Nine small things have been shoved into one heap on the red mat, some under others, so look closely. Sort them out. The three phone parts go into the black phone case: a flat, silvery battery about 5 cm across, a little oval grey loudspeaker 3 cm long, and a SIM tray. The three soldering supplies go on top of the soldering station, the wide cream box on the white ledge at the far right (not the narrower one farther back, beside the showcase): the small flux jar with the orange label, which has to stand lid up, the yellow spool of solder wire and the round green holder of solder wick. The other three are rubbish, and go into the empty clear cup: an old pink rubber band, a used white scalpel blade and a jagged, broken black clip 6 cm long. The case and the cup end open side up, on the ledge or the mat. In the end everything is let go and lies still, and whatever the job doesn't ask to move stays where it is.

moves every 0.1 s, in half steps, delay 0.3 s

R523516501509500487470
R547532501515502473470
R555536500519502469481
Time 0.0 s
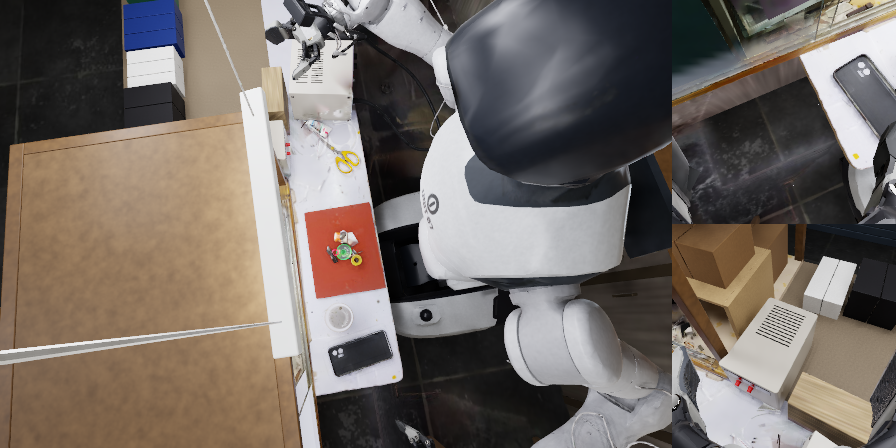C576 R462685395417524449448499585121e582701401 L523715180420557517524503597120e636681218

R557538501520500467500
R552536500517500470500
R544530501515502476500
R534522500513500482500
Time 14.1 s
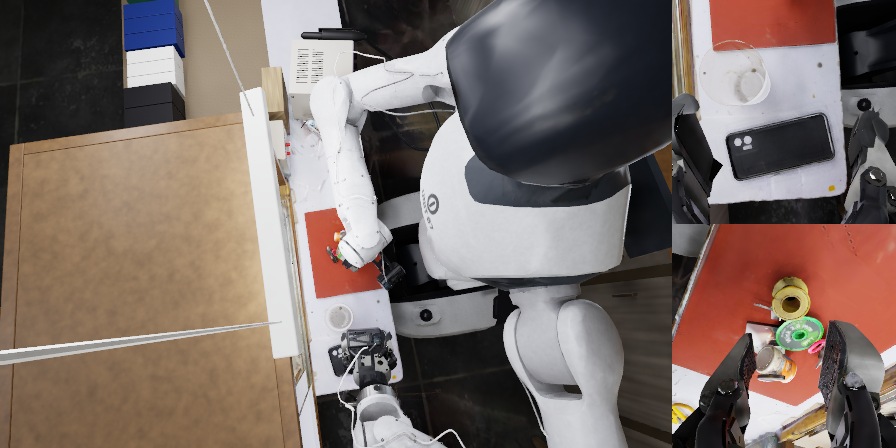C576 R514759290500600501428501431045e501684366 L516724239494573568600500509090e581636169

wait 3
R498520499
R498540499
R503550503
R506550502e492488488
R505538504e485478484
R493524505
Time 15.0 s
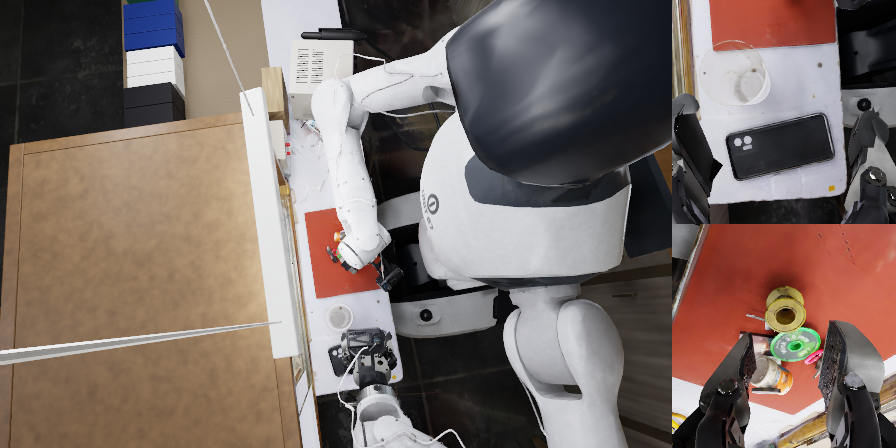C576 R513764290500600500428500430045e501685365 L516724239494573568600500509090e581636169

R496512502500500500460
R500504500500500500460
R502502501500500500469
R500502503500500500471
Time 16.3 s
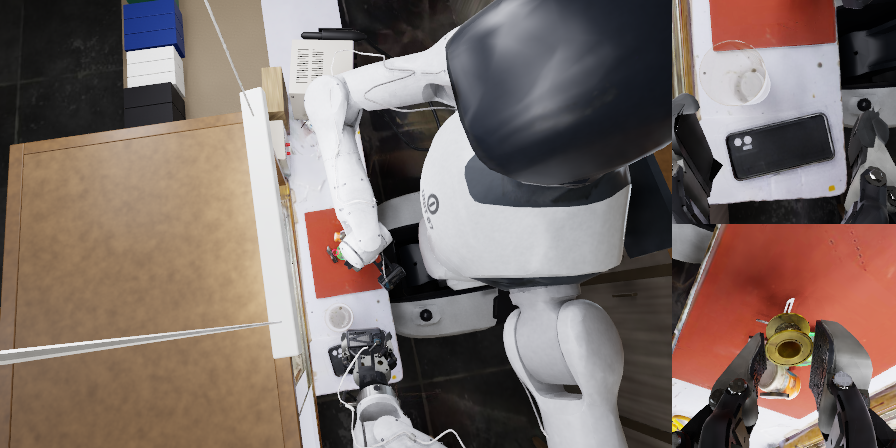C576 R515762290501600500428501431031e498679364 L516724239494573568600500509090e581636169

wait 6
R496492526
R493484554500496500490
R488482569e491454560
R488482566e490448558
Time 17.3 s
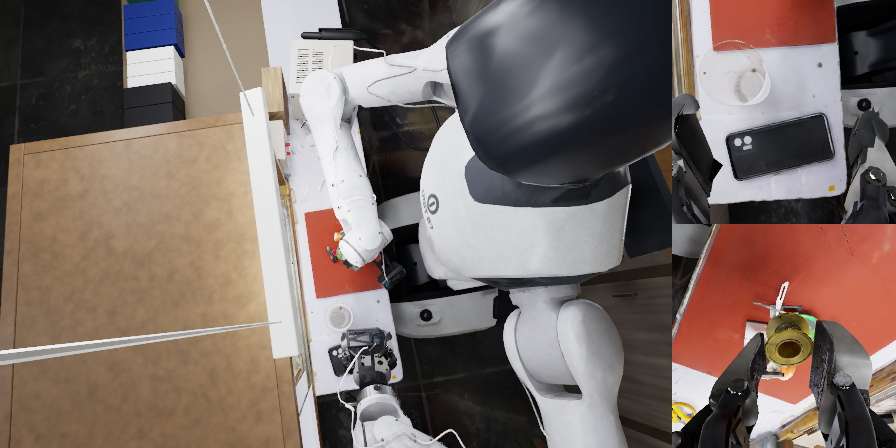C576 R514758291500600500428500430031e495674365 L516724239494573568600500509090e581636169

R484480568502496501490
R486480569
R487480568500496500490
R488480566
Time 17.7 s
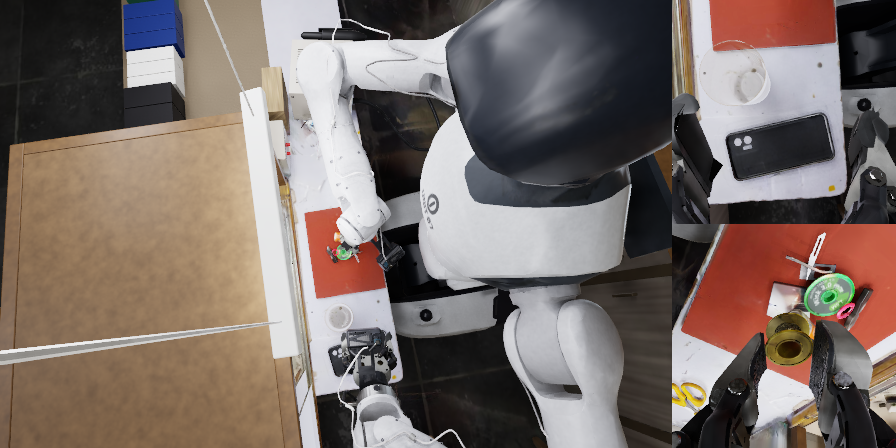C576 R512754303500600500430500429031e494667376 L516724239494573568600500509090e581636169

R487482568499498502490
R487482568499496502490e527464567
R484482568500500500490e531464566
R480482567
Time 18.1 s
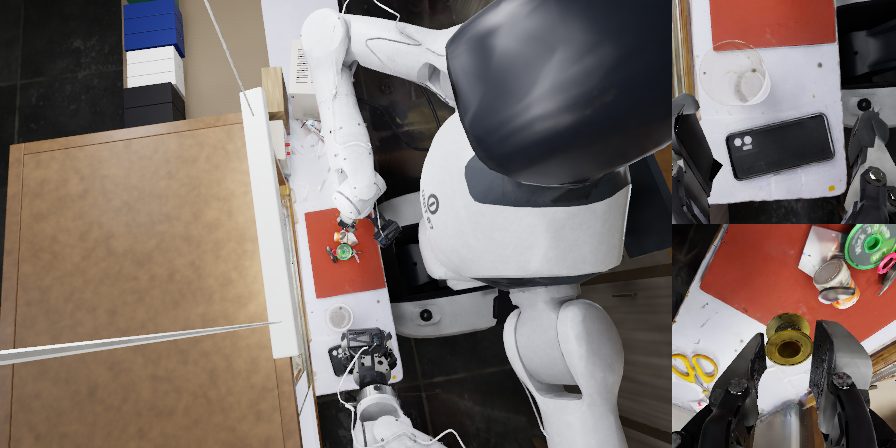C576 R510750315501600500432501427031e497662388 L516724239494573568600500509090e581636169

R480482567502506501490
R481484568500510500490
R478484566500510500490
R478484566500510500490
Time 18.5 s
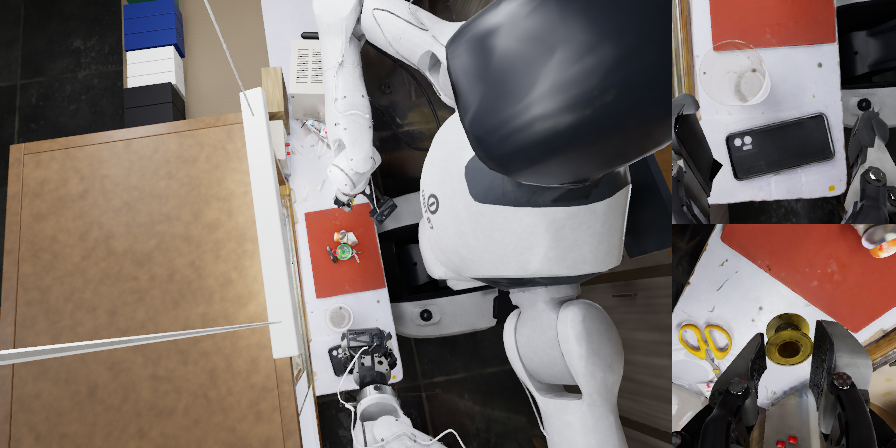C576 R507746330500600500432500426031e504655403 L516724239494573568600500509090e581636169

R477484564500510500490
R475484566500510500490
R474484565499510502490
R474486565499512502490
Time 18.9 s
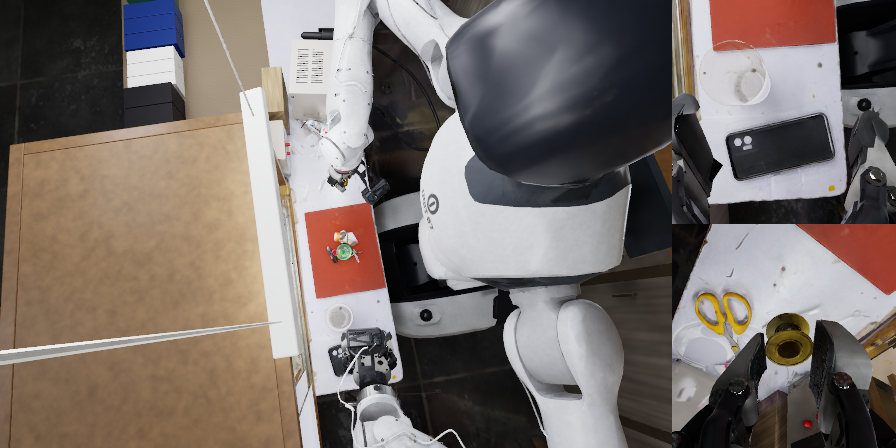C576 R504744342500600500428500430031e514652414 L516724239494573568600500509090e581636169

R473486566502512501490
R471484568502510501490
R473482566499510502490
R469482568500512503490
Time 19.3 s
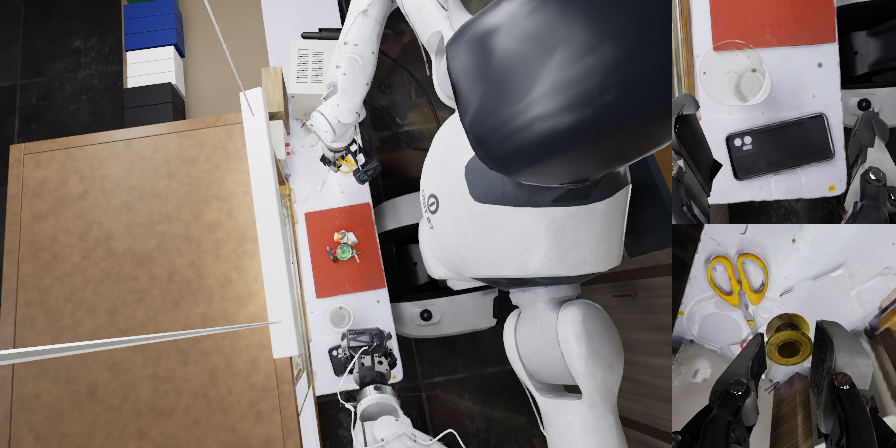C576 R499740356501600500424501436031e528649424 L516724239494573568600500509090e581636169

R465478572502512504490
R465478575503512503490
R466478576502510501490e521430497
R465478575502510504490e521442497
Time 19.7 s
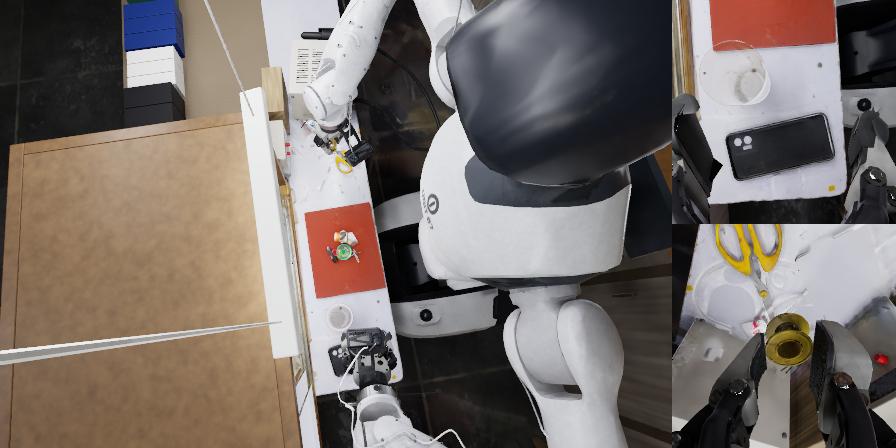C576 R495738368501600499420501441031e535641427 L516724239494573568600500509090e581636169

R467480572503512503490
R470482569502512501490
R473484569502510501490e501442483
R474482570502510501490e494430474
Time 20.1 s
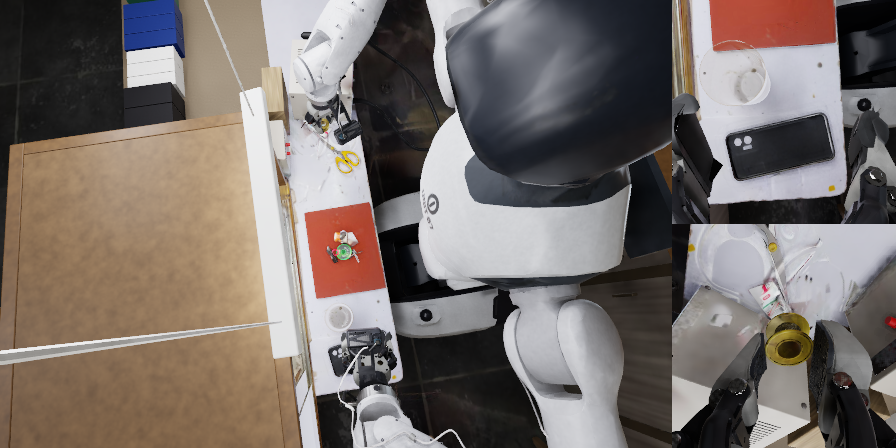C576 R490735381501600499416501445031e539630427 L516724239494573568600500509090e581636169

R478482576506508500490
R477486573503510500490
R476486569502510501490e485456474
R476484571502510501490e475448465
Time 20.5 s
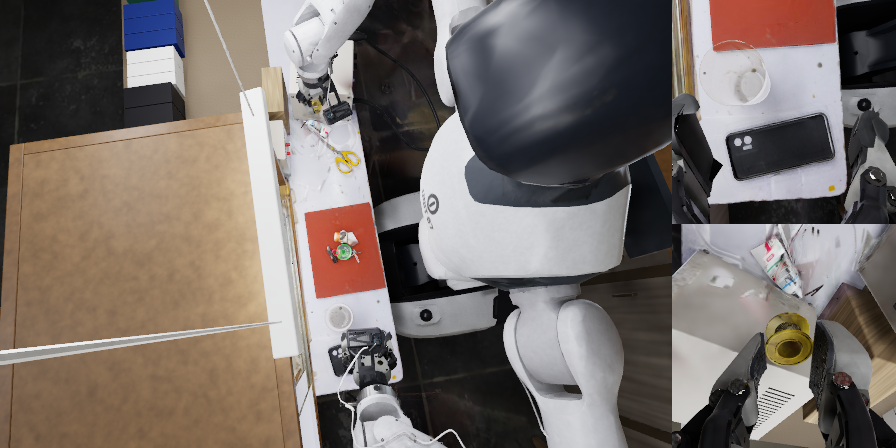C576 R484731395500600499412500452031e540620424 L516724239494573568600500509090e581636169

R480490575504510498490
R479498574503512497490
R484524552501508498490e462496480
R491546532e453504481
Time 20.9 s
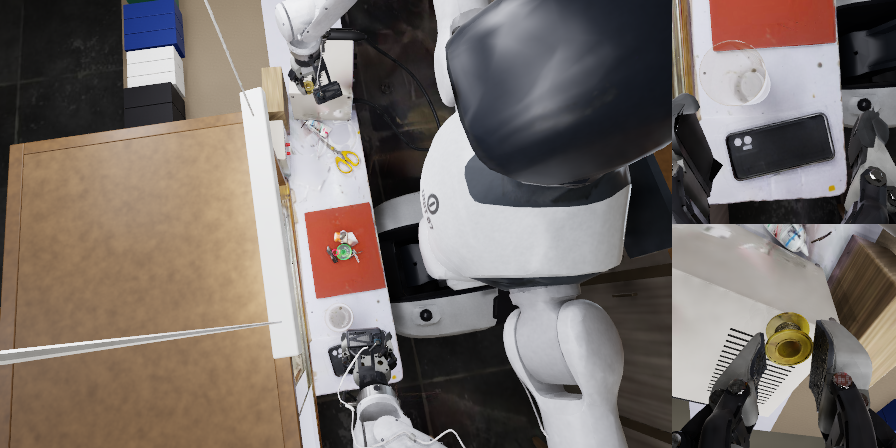C576 R480728406499600499410499457031e539613420 L516724239494573568600500509090e581636169

R506536518
R505514507500500497514
R500502500500500500513
R498502499500500500511
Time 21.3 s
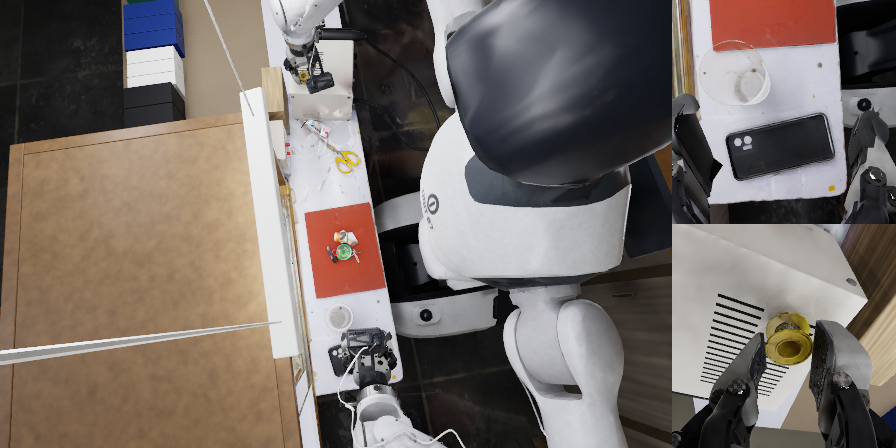C576 R476732417499600500407499462031e533612417 L516724239494573568600500509090e581636169

hold
hold
hold
hold
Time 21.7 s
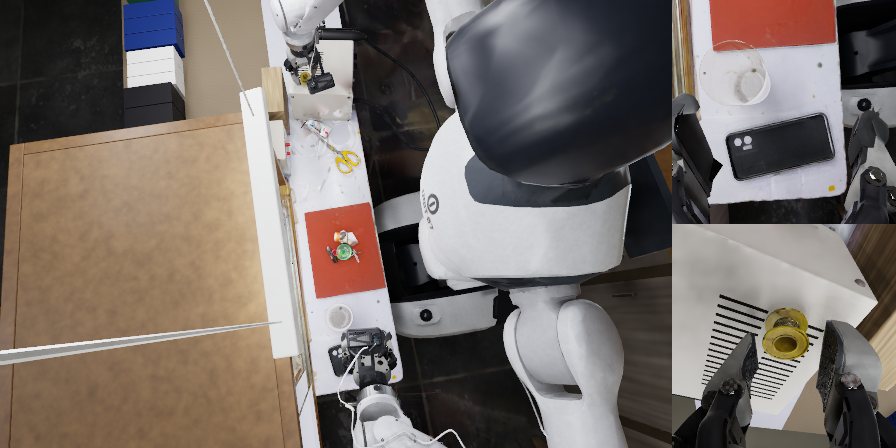C576 R476733418500600500407500462042e532613417 L516724239494573568600500509090e581636169

R500456500
R500412500
R493432505e508442462
R496476505e494470474
R507500504
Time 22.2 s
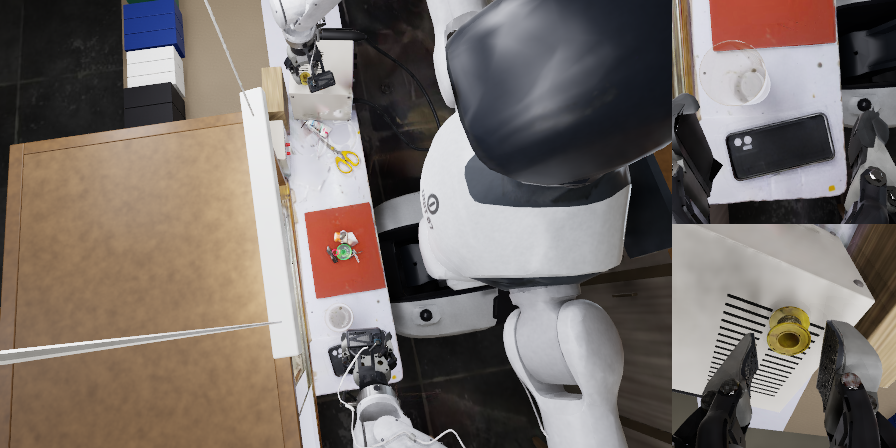C576 R477728417501600499407501463042e532611416 L516724239494573568600500509090e581636169

R504502501
hold
hold
hold
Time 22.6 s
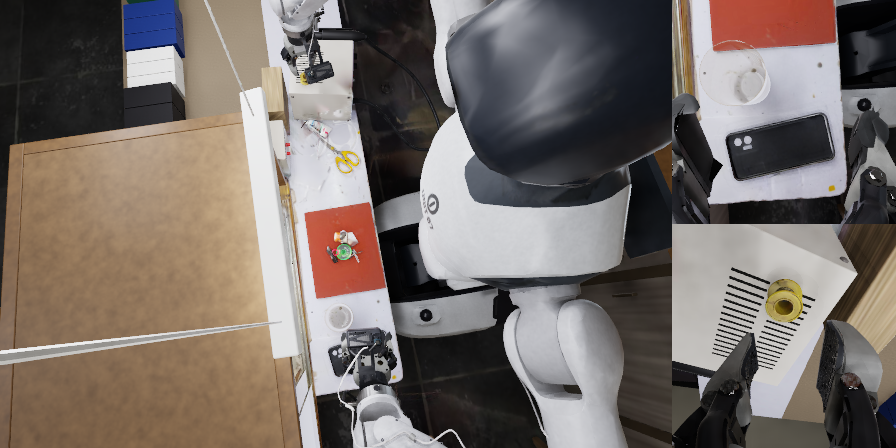C576 R476722417500600500407500462042e533604412 L516724239494573568600500509090e581636169

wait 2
L496502502499500502500e493496499
L486504507493504502500e470486501
L474506515486508501500e441472505
L465512525482510500500e413462513
L463518537479512500500e394458525
L466522550476514501500e383458539
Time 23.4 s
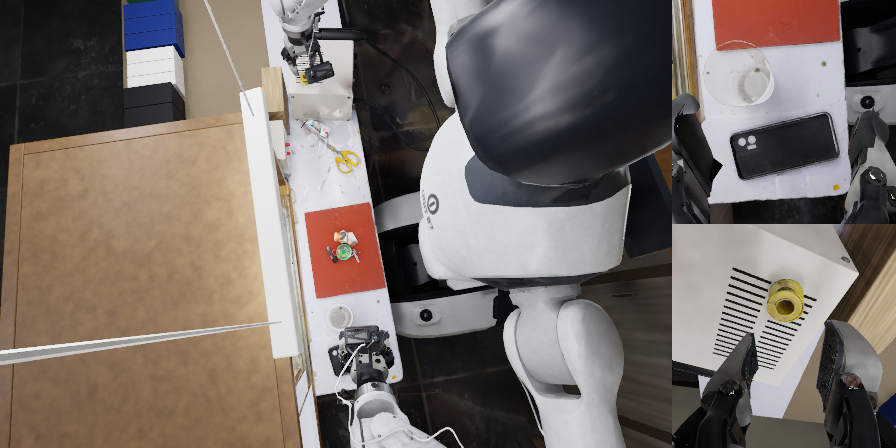C576 R476722418500600500407500462042e533604412 L514725240494575566600501508090e576634170

L471524562476514501500e379464552
L482528571477514499500e384472562
L494528571479514497500e395482568
L504526566483514499500e413488565
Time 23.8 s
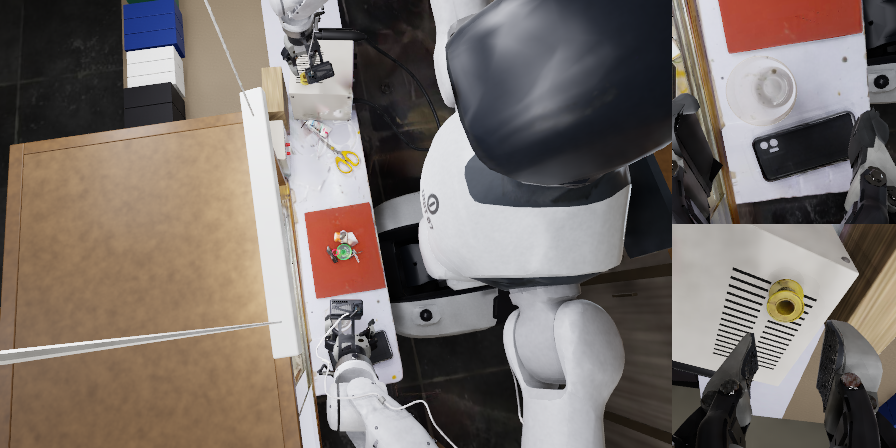C576 R476723418500600500407500462042e533604412 L506728249498584554600502501090e555626175

L507522553487510500500e436494553
L507514532493506499500e463500534
L504506514e486502514
hold
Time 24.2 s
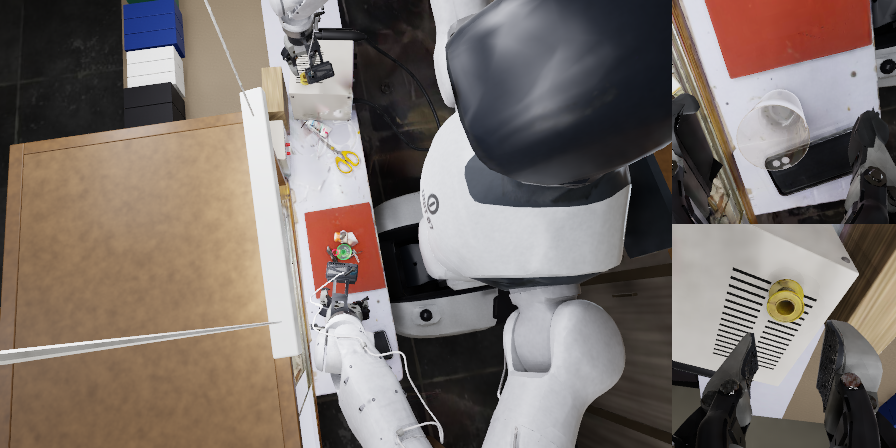C576 R476723418500600500407500462042e533604412 L504733261502590543600501493090e537622187

hold
hold
hold
L497504500497500500500e494500508
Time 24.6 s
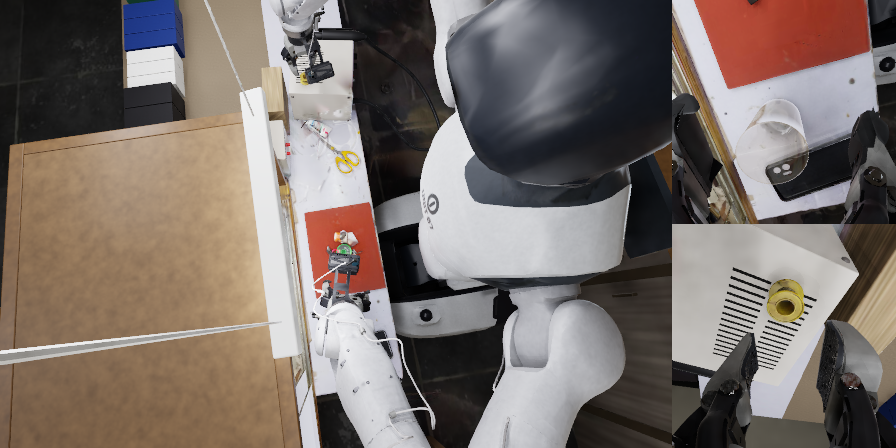C576 R476723418500600500407500462042e533604412 L505735265504592540599500490090e532622191

L490514499492502501500e480500520
L480524502483506501500e463504540
L472534508476510503500e449508559
L466538521472512505500e439512577
L467542535469514505500e435518595
L470540553469516505500e439526608
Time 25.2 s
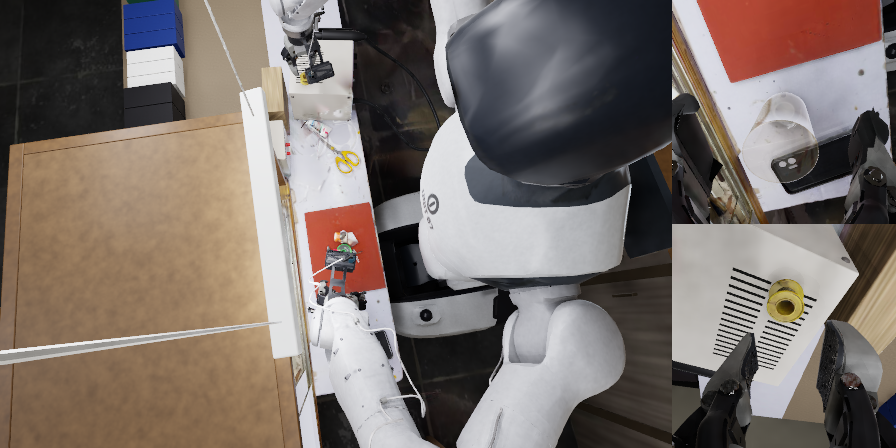C576 R476723418500600500407500462042e533604412 L502738265504595531599500487090e527622197

L477538570471518507500e446532619
L487536586474518509500e458536627
L504532598477518509500e471538630
L518526605479518506500e485540626
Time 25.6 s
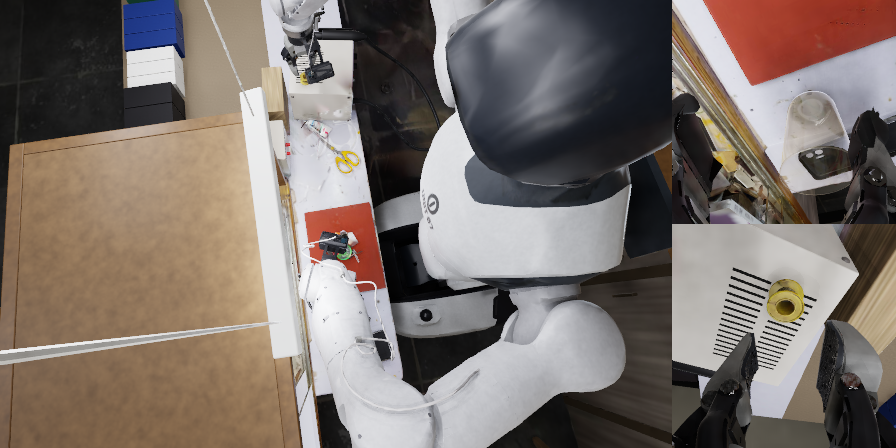C576 R476723418500600500407500462042e533604412 L496746273502600508598500478090e515626217

L528518606482516506500e495538617
L536514599488512505500e504534603
L541510585492510503500e510528584
L533506563493508502500e512520563
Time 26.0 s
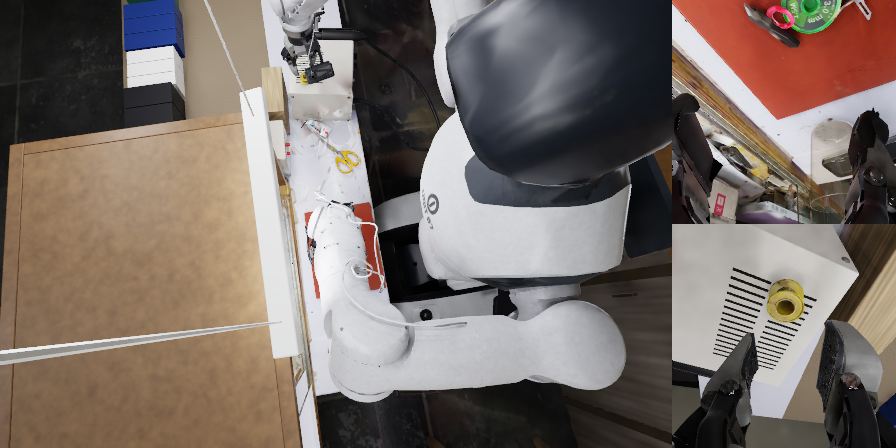C576 R476723418500600500407500462042e533604412 L497752291496599491594500466090e509633242

L520502538496506502500e509512536
L507500516e504504514
hold
hold
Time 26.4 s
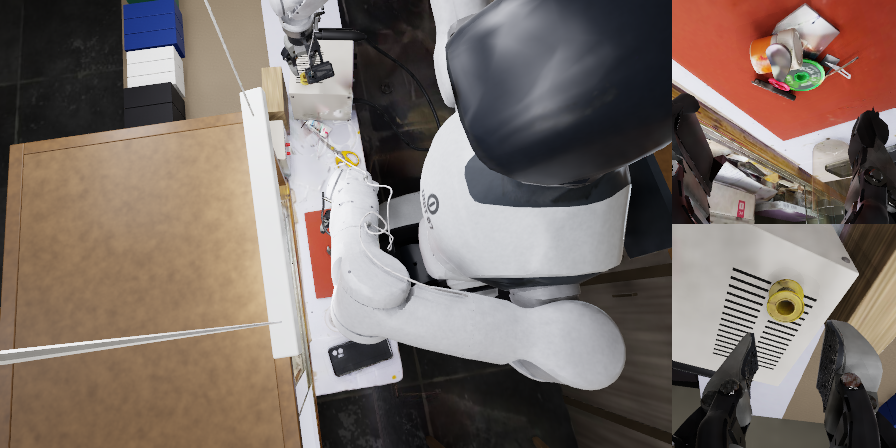C576 R476723418500600500407500462042e533604412 L504754307493599485592500460090e511639258

hold
hold
L498500499502484501460
L498500499502470504460
L498500499502464504464
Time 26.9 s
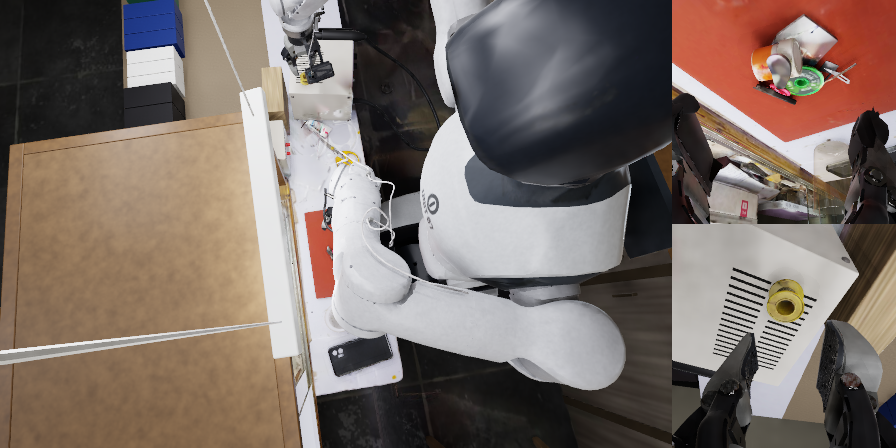C576 R476723418500600500407500462042e533604412 L504754308493598484591500459090e511639259

L500500500500464503483
L498500499502464504493
L498502499502464504500
L500502497502464504500e500496506
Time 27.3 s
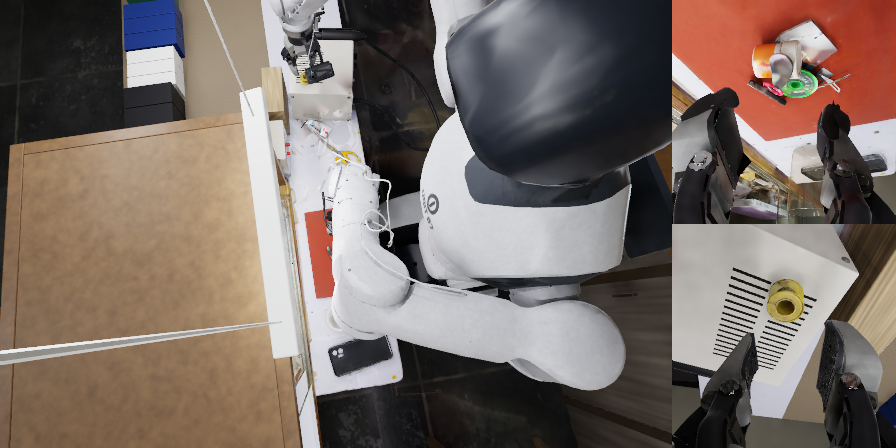C576 R476723418500600500407500462042e533604412 L504754308493598483598503479045e511640259

L500500500502466504500e502494507
L494498498499468507500
L496500499500466506500
L500500500502464504500
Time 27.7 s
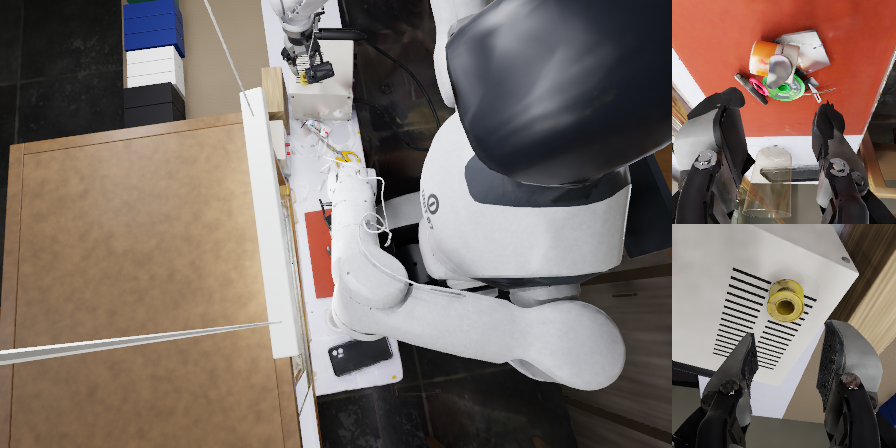C576 R476723418500600500407500462042e533604412 L505754308495598483600506506041e511642258

L498500499502464504500
L498500499502464504500e500498503
L500502500500464503500e502496504
L491500498499466507500
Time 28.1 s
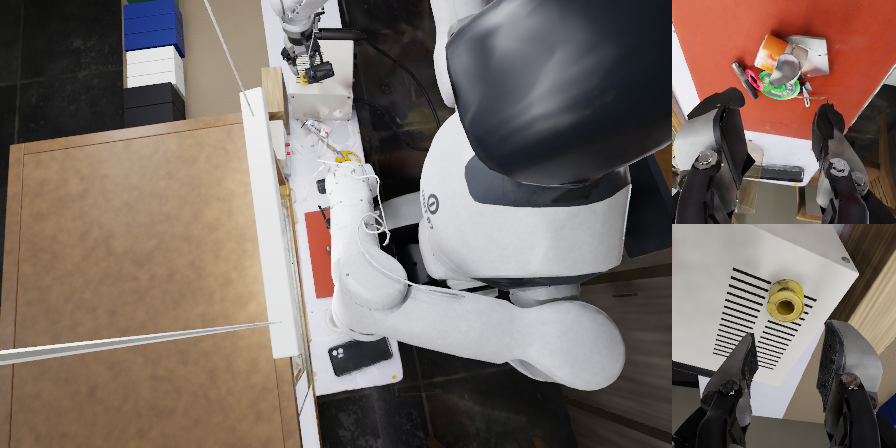C576 R476723418500600500407500462042e533604412 L504754308495598482594510531041e511643258

L494500500500466506500
L500500500502466504500
L499502502503464505500
L500502500502464504500e500498497
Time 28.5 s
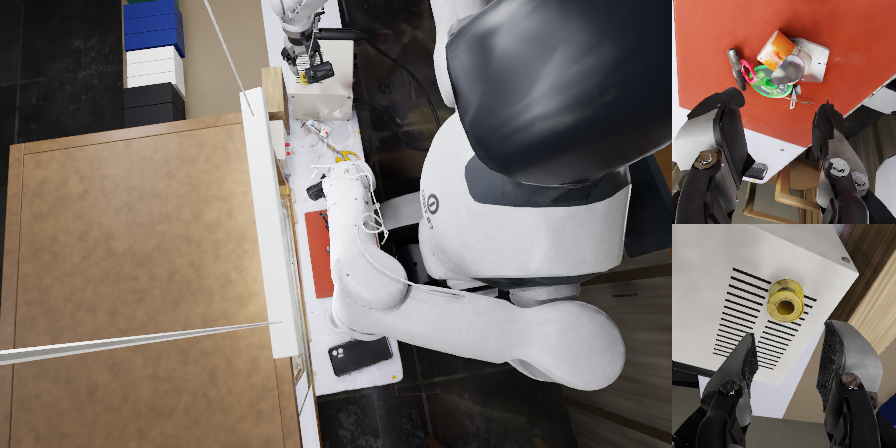C576 R476723418500600500407500462042e533604412 L504754308497598481582513555041e511643258

L500502500502464504500e500494503
L491498498500466506500
L494498498500466506500
L497500500502480504500
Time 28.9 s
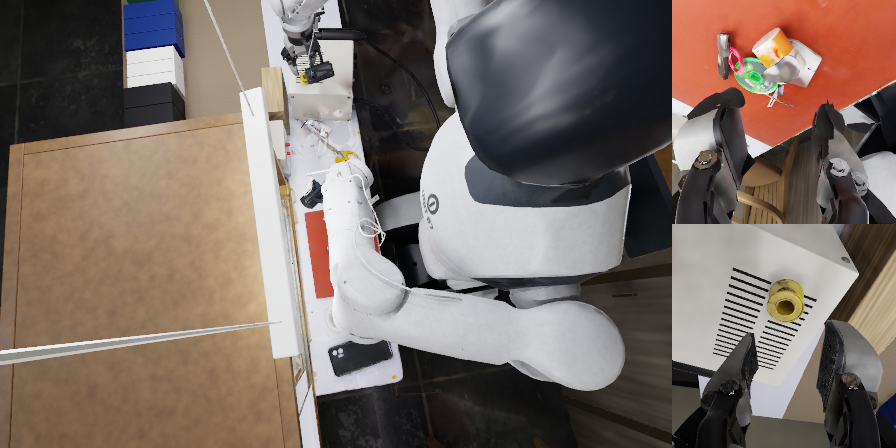C576 R476723418500600500407500462042e533604412 L505754308499598482564514575041e511645256

Le500492503
Le500488506
L495500496
hold
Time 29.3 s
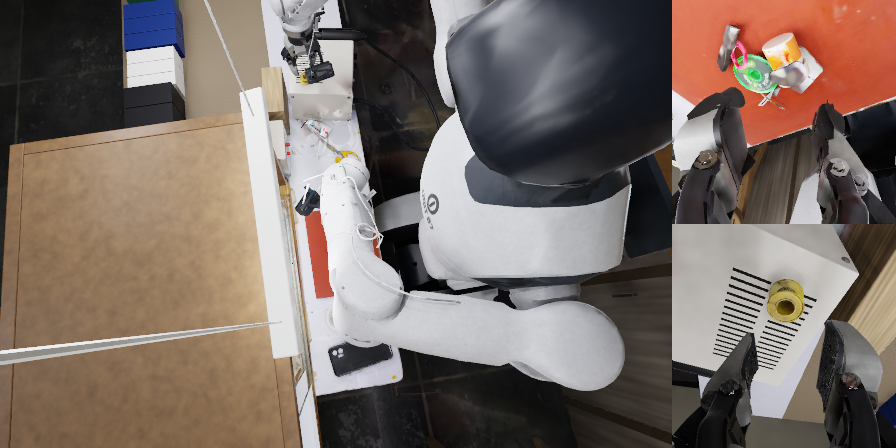C576 R476723418500600500407500462042e533604412 L504754308500598482549516586041e511646255

hold
hold
hold
L496512499
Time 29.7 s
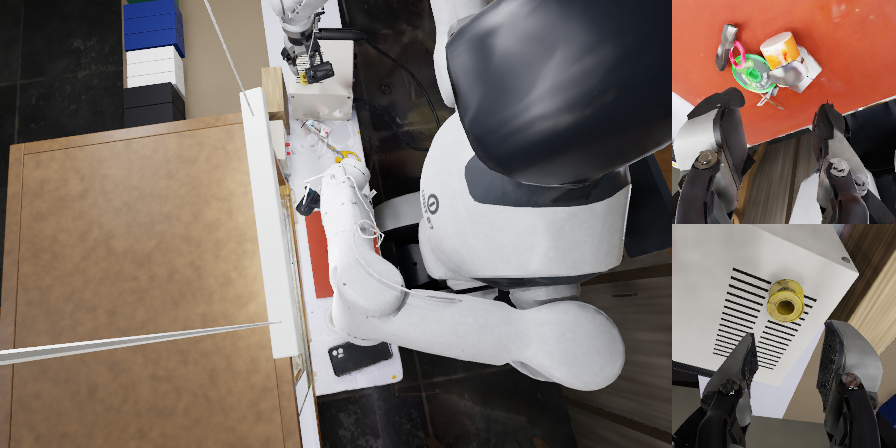C576 R476723418500600500407500462042e533604412 L504754308499598482549516586041e511645256

L496524499
L500530500
L504520501e505490525
L503520503e507486529
L491522498
